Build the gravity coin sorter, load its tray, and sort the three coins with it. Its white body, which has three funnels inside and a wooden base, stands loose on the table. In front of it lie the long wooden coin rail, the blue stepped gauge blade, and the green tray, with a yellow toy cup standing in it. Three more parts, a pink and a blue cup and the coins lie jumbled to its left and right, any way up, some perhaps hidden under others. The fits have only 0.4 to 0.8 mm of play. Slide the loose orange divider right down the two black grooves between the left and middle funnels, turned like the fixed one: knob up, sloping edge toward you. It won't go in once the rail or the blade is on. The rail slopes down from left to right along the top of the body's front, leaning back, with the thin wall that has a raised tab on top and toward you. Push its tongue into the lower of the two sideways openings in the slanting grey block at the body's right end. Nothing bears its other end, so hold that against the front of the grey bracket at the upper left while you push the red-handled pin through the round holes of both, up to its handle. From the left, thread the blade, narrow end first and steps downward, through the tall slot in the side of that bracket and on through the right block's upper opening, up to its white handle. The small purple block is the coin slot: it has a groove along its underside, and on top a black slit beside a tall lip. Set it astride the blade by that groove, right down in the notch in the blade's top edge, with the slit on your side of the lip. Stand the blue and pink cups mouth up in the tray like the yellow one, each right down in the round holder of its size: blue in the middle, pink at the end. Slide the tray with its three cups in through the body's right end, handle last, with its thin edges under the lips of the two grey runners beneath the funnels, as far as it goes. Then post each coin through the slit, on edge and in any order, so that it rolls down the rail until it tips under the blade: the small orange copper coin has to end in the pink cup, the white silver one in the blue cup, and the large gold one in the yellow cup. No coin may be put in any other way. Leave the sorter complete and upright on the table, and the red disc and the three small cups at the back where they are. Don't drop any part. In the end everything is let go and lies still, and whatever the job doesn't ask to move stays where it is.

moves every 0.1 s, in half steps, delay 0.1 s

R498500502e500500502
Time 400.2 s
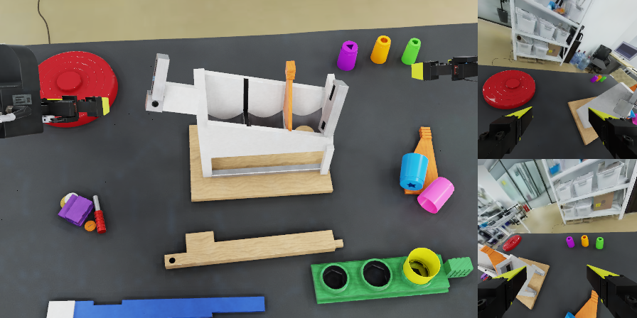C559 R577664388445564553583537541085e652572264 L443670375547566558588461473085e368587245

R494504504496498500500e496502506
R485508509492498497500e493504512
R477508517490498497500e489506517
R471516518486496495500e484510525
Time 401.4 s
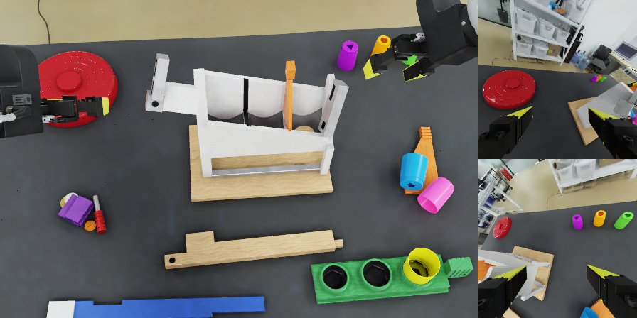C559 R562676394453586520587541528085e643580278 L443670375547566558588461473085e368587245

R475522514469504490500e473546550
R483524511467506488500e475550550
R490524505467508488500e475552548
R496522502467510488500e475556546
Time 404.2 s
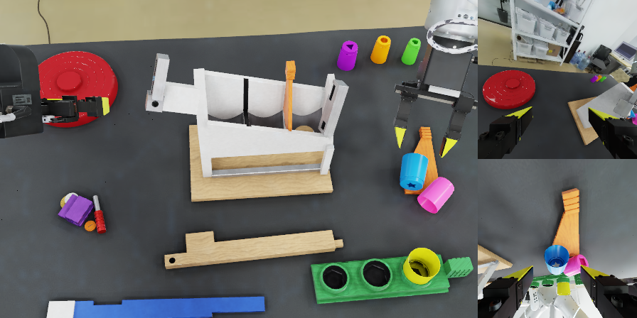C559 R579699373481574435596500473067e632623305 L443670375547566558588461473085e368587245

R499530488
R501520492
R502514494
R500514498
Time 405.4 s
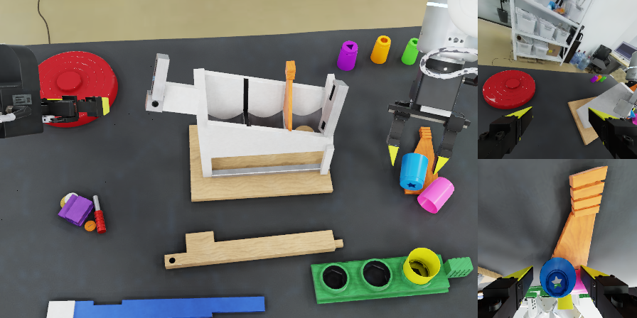C559 R578708370481574435596501473060e635625304 L443670375547566558588461473085e368587245

R504500500500500500478
R502500502500500500489
R502500502500500500489
R500500500500500500489
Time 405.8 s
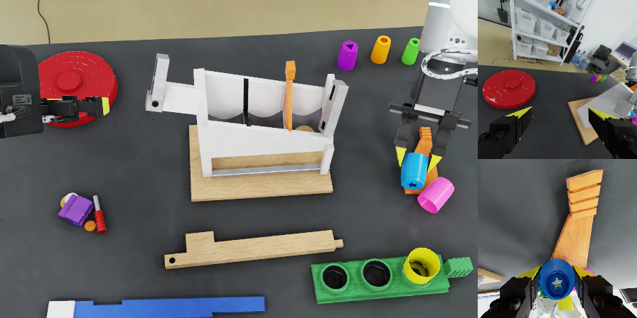C559 R578708370481574436596501472043e636625304 L443670375547566558588461473085e368587245

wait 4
R500478498
R498458496502500500490
R489442485516498499490
R482434473528494498490
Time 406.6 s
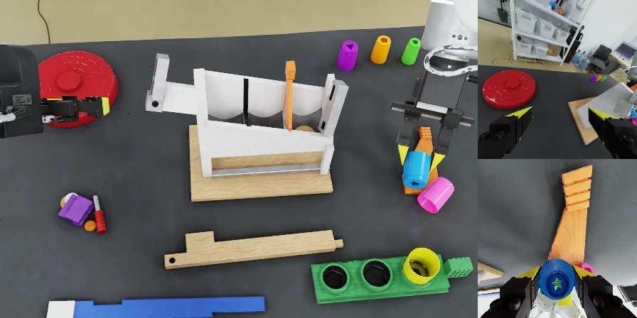C559 R578705369481576437596500471043e638622302 L443670375547566558588461473085e368587245

R479440447536488498490
R478452434542488497490
R480460414546486495490
R478464408549484493490
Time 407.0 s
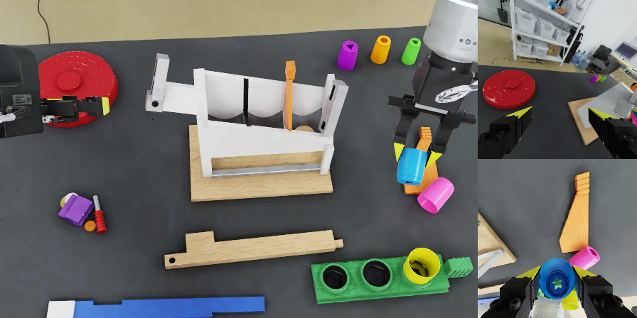C559 R573695364484591461597506476043e654608290 L443670375547566558588461473085e368587245

R476472400551482493490
R472478400555482494490
R475492396553484493490
R477502396551484491490
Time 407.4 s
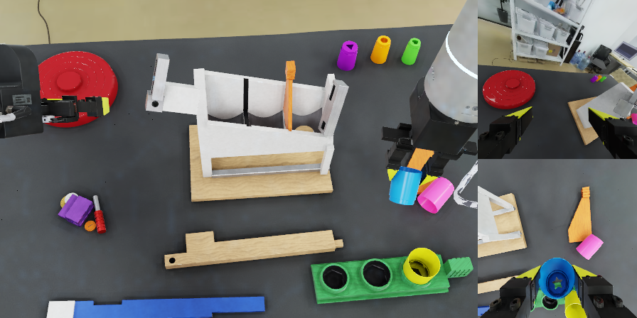C559 R567688353489599495598510486043e667597274 L443670375547566558588461473085e368587245

R480514403545486491490
R482522409541486493490
R487526421538488494490
R489528427534490494490
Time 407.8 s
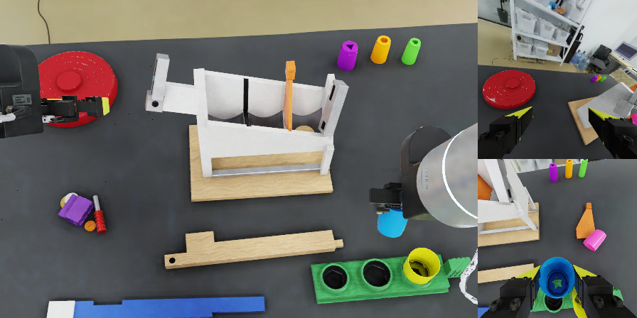C559 R560686339492594532600509498043e674592262 L443670375547566558588461473085e368587245

R490530433530492494490
R488528439530492494490
R493534455520494495490
R498540468508496497490
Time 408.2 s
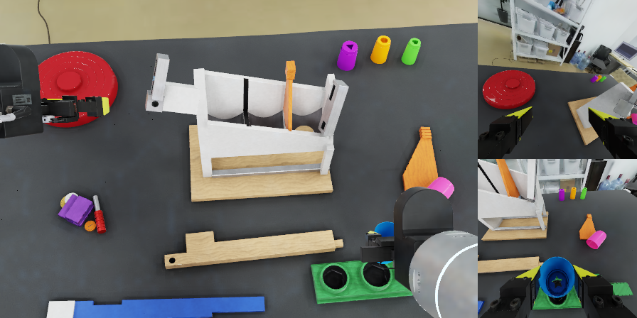C559 R555688327492581558600505507043e676593259 L443670375547566558588461473085e368587245

R503542486
R503540492e507530520
R504526498e507524514
R502512498
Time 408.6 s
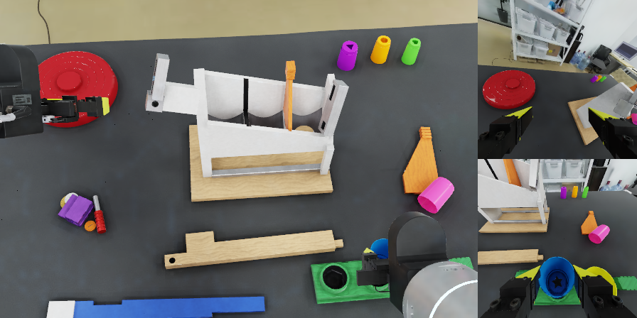C559 R555695324492580560600503508043e677596262 L443670375547566558588461473085e368587245

hold
hold
hold
R498508498492500499490
R498518496484500499490
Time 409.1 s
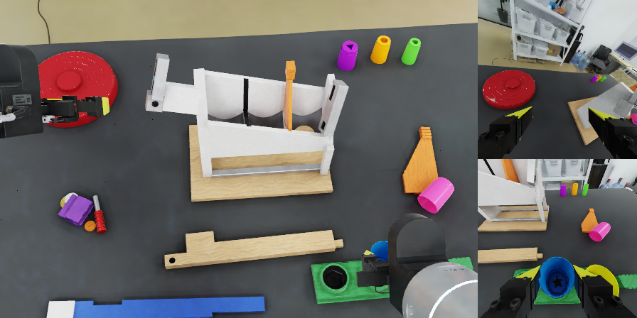C559 R556696324492581558600503508043e677597263 L443670375547566558588461473085e368587245

R496514498490500499490
R494506500
R496504496
R498504494
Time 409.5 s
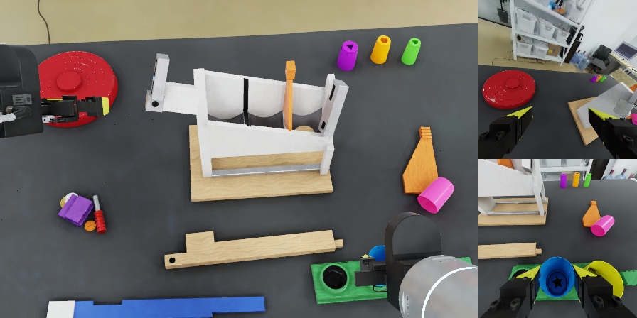C559 R555699323493584554600503508043e677598264 L443670375547566558588461473085e368587245

R500504494
R500504496e506514502
R500506498e506516504
R498506498
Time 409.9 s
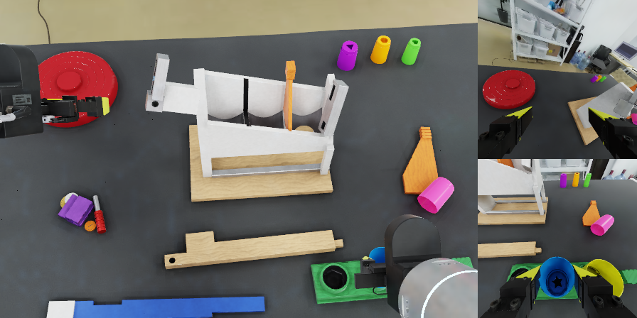C559 R555699323493584554600503508043e677599264 L443670375547566558588461473085e368587245

R498506504
R499506508
R500506504508500503490
R502508498516500503490
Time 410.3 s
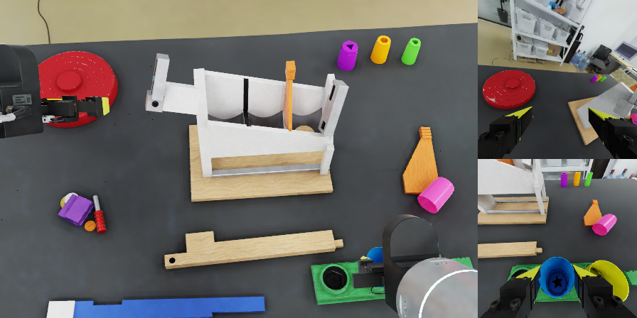C559 R555699324492583555600504508043e677601265 L443670375547566558588461473085e368587245

R507514490506500500490
R507516490
R506512496
R506512496
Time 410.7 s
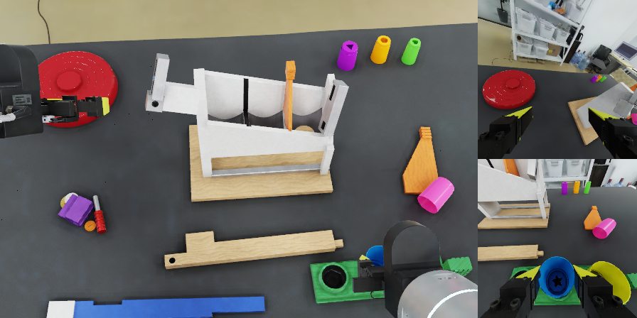C559 R554699323491579560599504509043e678602265 L443670375547566558588461473085e368587245

R506512496
R506512496
R506512496
R506512496
R506512496
R506512496
R506510496
R506510496
R506512496
R504504496
R504496496
R504490496500500500490
R500482498
R498480498492500499490
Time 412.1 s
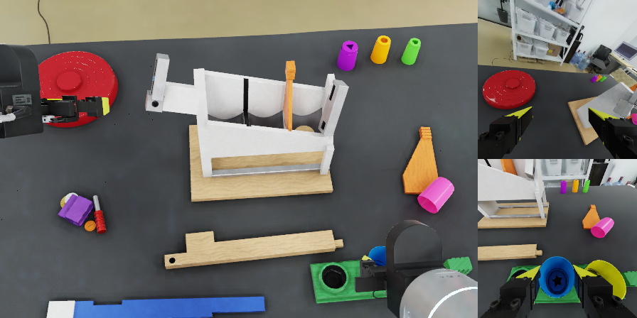C559 R555699323492580559600504508043e678601264 L443670375547566558588461473085e368587245

R498482502480502497490
R493478508490500499490
R489480509
R496494500
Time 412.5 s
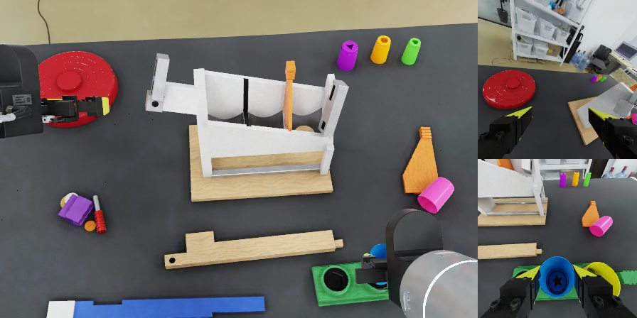C559 R555697323493585552600503507043e677598263 L443670375547566558588461473085e368587245

hold
hold
R500504498
R502512496
R504516494
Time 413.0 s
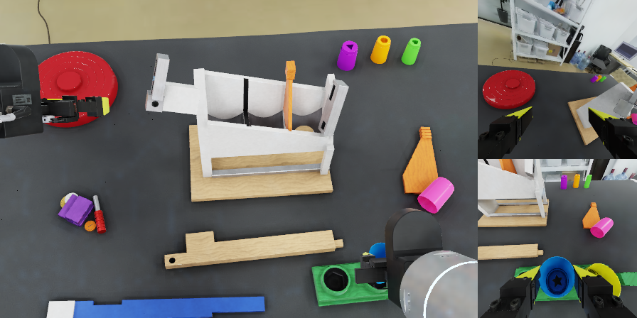C559 R555696323493584553600504508043e677598263 L443670375547566558588461473085e368587245

R504518494
R503512492
R503510490
R501508492
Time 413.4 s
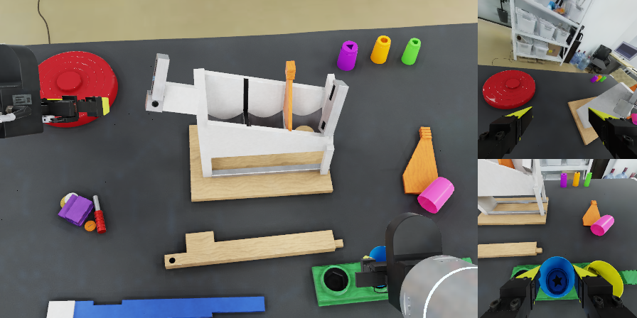C559 R555698322493584553600504508043e677599264 L443670375547566558588461473085e368587245

R502508496
R502508500e506516506
R502508500e506518506
R500506502
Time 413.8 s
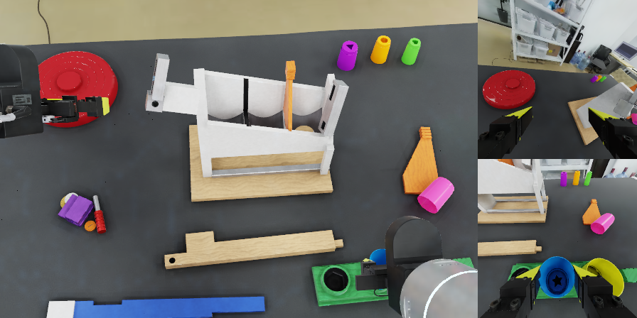C559 R556699322493584553600503508043e678600264 L443670375547566558588461473085e368587245

R500506506
R500508504508500501490
R500510498516498501490
R505516490508498499490
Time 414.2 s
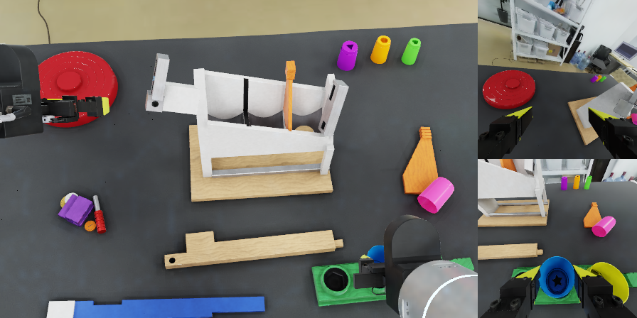C559 R555699323492583556600504508043e678602265 L443670375547566558588461473085e368587245

R509516493
R506510496
R506510496
R506510498
R506510498
R506510498
R506510498
R506510498
R506510498
R506510498
R506510498
R506510498
R506502496
R506496496
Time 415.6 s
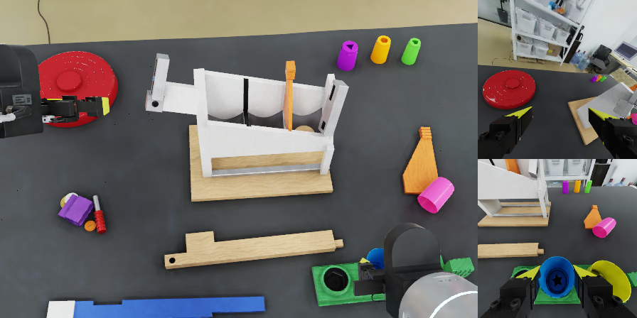C559 R555699322491580559599504510043e679603265 L443670375547566558588461473085e368587245

R506490496500500500490
R502482498
R502482500490500499490
R502484504478502497490
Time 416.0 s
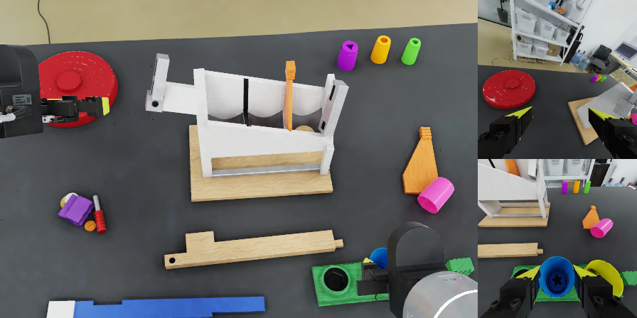C559 R556698321492582557599503510043e679601263 L443670375547566558588461473085e368587245

R497480510488502497490
R491480509
R496494502e504508502
Re504508500
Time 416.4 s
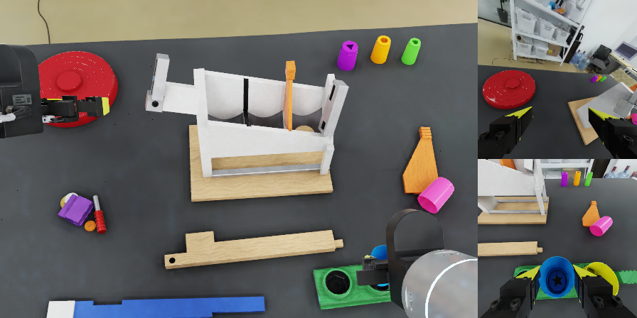C559 R556696322493586551600502509043e678599263 L443670375547566558588461473085e368587245

hold
hold
hold
R500508498500498500490
R500516494500494500490
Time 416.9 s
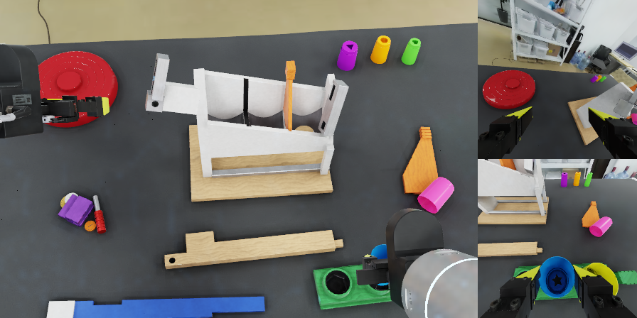C559 R556696322493586551600502509043e678600263 L443670375547566558588461473085e368587245

R503520492
R506518494
R503512492
R501508490
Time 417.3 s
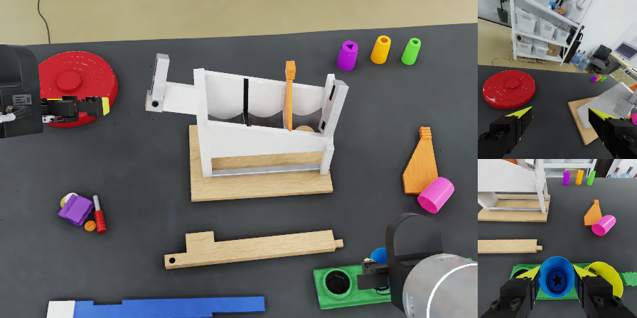C559 R556698322492586551599502511043e679601263 L443670375547566558588461473085e368587245

R501506492
R500506496
R500506498e506516504
R500508498e508518505
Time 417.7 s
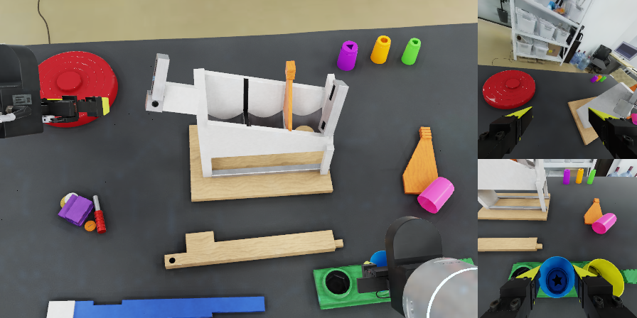C559 R556699321492586551599502512043e679602263 L443670375547566558588461473085e368587245

R498506502
R499504508
R500506504508500503490
R500508498516500503490
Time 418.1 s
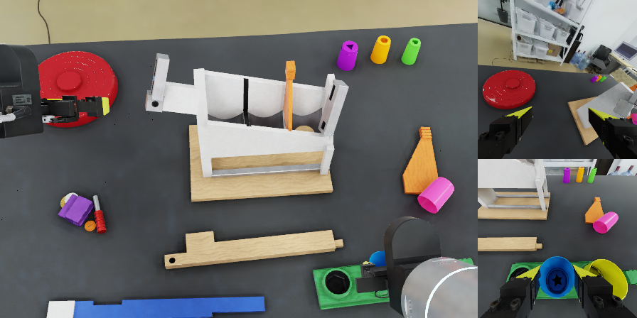C559 R555700322491585552599503512043e680604264 L443670375547566558588461473085e368587245

R505516490506500500490
R507514490
R506512494
R506512494
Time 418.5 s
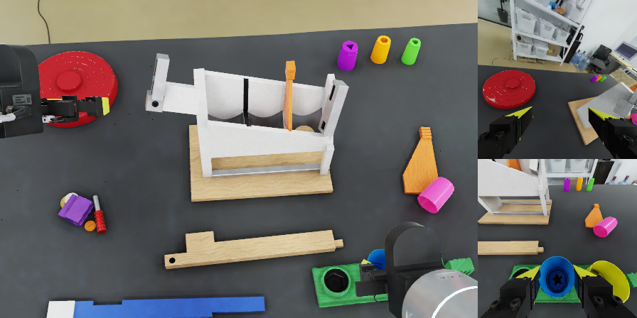C559 R555700322490581557599503512043e681605264 L443670375547566558588461473085e368587245

R506512494
R506512494
R506512494
R506510494
R506510494
R506512494
R506510494
R506510494
R506510494
R506504496
R504496496
R504490496500500500490
R500480498
R498480500492502497490
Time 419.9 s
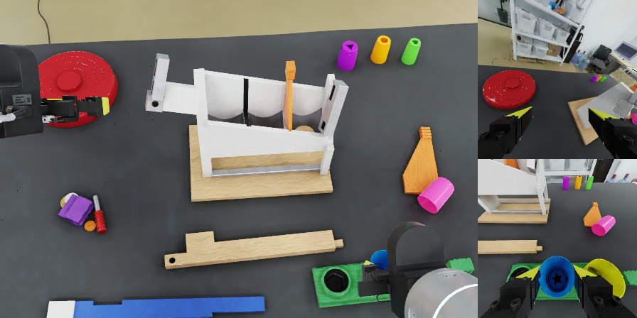C559 R556699321491582556599503512043e681604263 L443670375547566558588461473085e368587245

R500482504480504495490
R491476509490502497490
R489478511
R496492502e504506500
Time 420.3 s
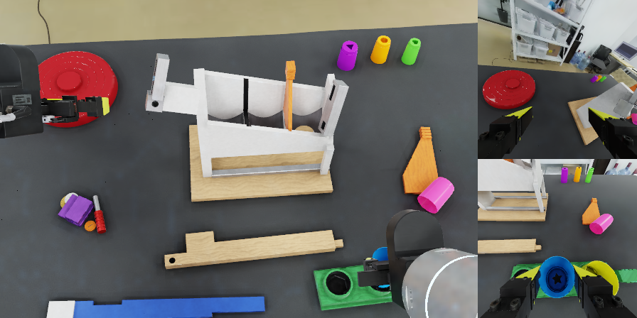C559 R556697322494587549600502510043e679602263 L443670375547566558588461473085e368587245

hold
hold
hold
hold
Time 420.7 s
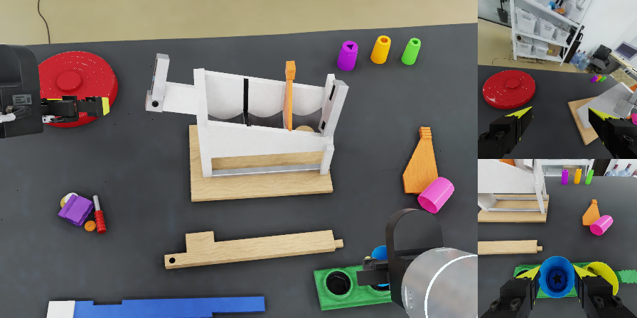C559 R556696322494587549600502509043e679602263 L443670375547566558588461473085e368587245

R502508498496496500490
R506516496490496499490
R506516496492500501490
R502510498
R500508494
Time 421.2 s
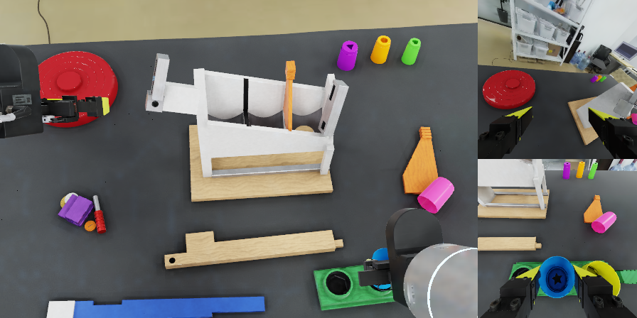C559 R556698321493588546599502511043e680603263 L443670375547566558588461473085e368587245

R501508490
R501506492
R500506494
R500508498e506516504
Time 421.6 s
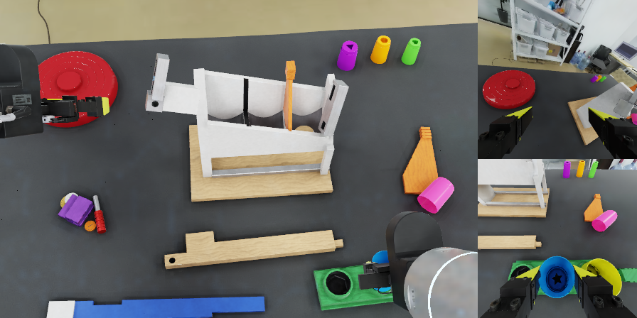C559 R556699321493589546599502511043e680604263 L443670375547566558588461473085e368587245

R500508498e506518504
R498508502
R500506506
R500506502508500501490
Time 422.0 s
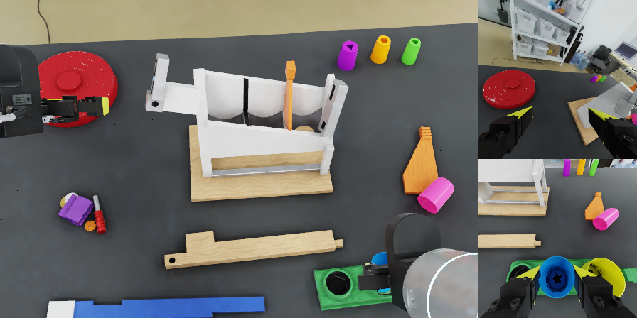C559 R556700321492589546599503511043e681606264 L443670375547566558588461473085e368587245

R502508498516500501490
R505514490508500501490
R507516488
R504508496
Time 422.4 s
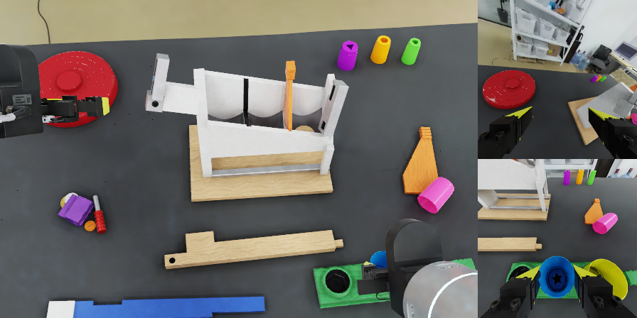C559 R556700321492585552599503512043e681607264 L443670375547566558588461473085e368587245

R500504496
R500504496
R500502498
R502502498
hold
R500506498504500500490
R498508496510502501490
R500510494506502500490
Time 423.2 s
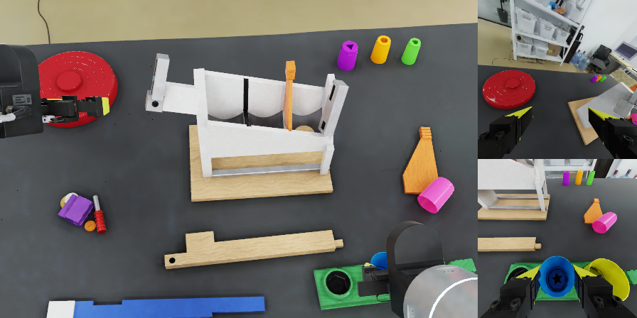C559 R556701321492583555599503511043e682608264 L443670375547566558588461473085e368587245

R500514494
R500512498502500500490
R500512498
R500506498
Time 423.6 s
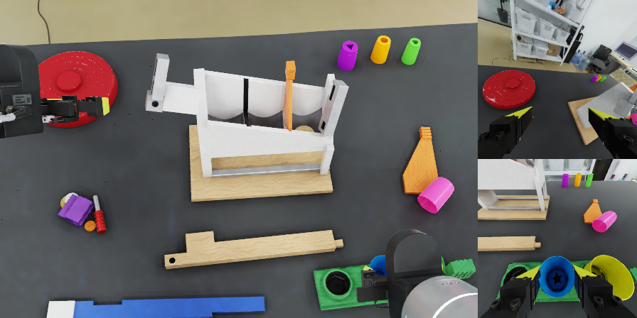C559 R556703320492582557599503511043e682609265 L443670375547566558588461473085e368587245

hold
hold
hold
R502502500498500500517
R502502500498500500516
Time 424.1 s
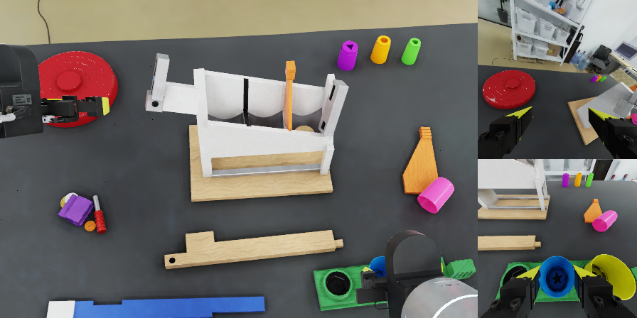C559 R556703320492582557599502511045e682610265 L443670375547566558588461473085e368587245

R500500500500500500511
hold
hold
hold
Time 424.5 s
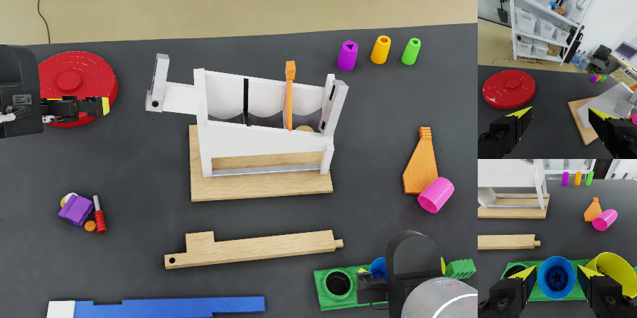C559 R556704320492582556599502511057e682609265 L443670375547566558588461473085e368587245

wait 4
R501480492
R503462482
R499430478504504498500
R499412478506508498500
R498414500512514499500
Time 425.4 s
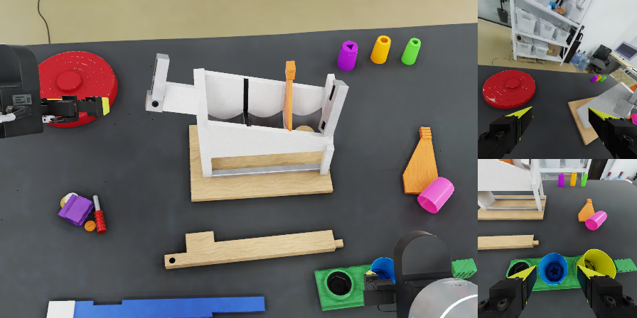C559 R558697317495583555600501507058e682604262 L443670375547566558588461473085e368587245

R507430520514522497500
R523466552514532495500
R535488576518538495500e475514548
R550510593516546493500e466528566
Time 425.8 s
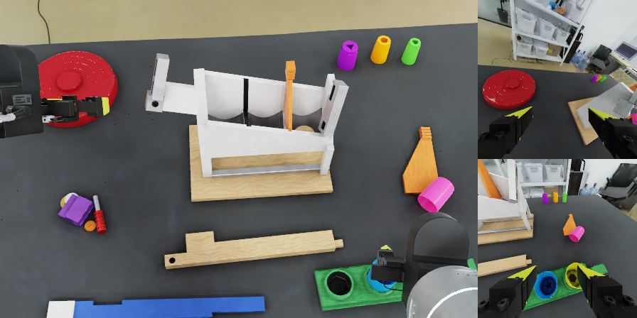C559 R563687323510577563599499486058e678599262 L443670375547566558588461473085e368587245

R558518600516552493500
R550524599516550493500
R546532593515548491500
R533542570512542493500
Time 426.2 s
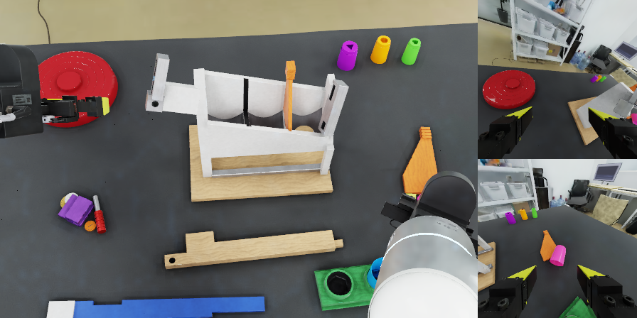C559 R575689340534569564589499454058e671603274 L443670375547566558588461473085e368587245

R519548553510536495500
R508546531506526494500
R501540520504518496500
R495522510502508498500
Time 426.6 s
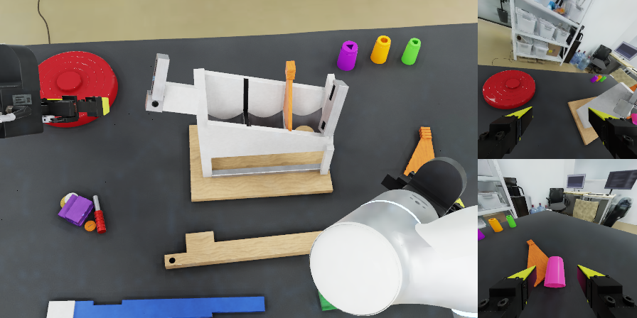C559 R582697352554562557572500431058e661609286 L443670375547566558588461473085e368587245

R496510504
hold
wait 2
R506514504
R509526509
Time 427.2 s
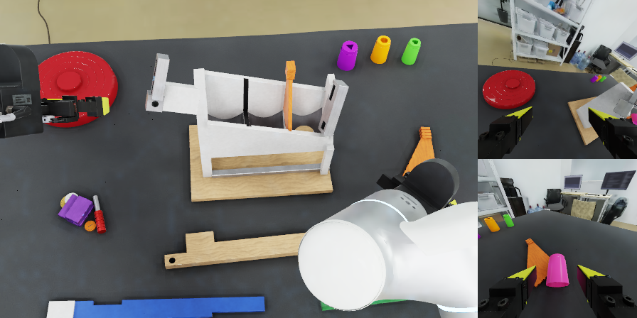C559 R582700353557561556570500428058e658610289 L443670375547566558588461473085e368587245

R514532507
R512524503
R508518503
R506516504
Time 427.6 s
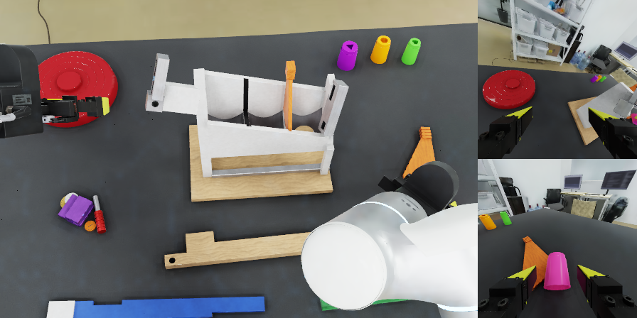C559 R583704354557560556570500428058e658612289 L443670375547566558588461473085e368587245

R506518504
R508518505
R506516504
R506514502
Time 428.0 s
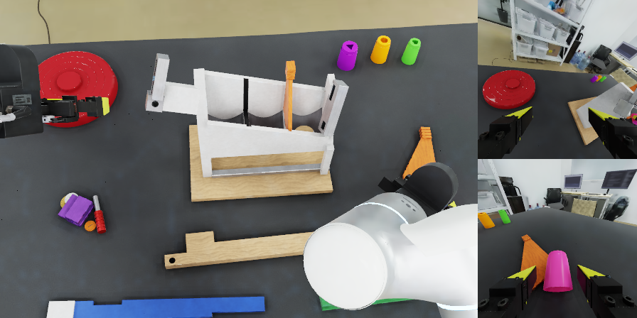C559 R584706355557560556570500428058e658614290 L443670375547566558588461473085e368587245

R506514502
R504512502
R504508500500500500469
R500504500500500502469
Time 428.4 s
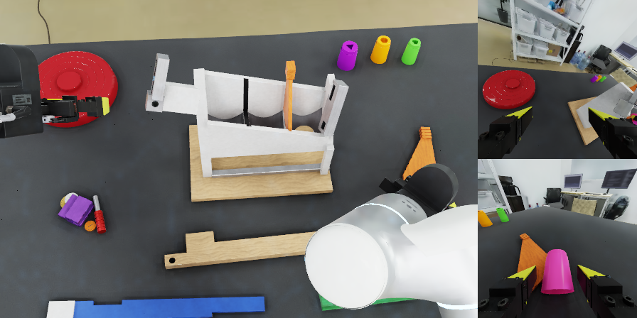C559 R585708356557560556570500428058e659614290 L443670375547566558588461473085e368587245

R500502500498500502482
R500502498498500500489
R500502498500500500489
R500502498500500500489
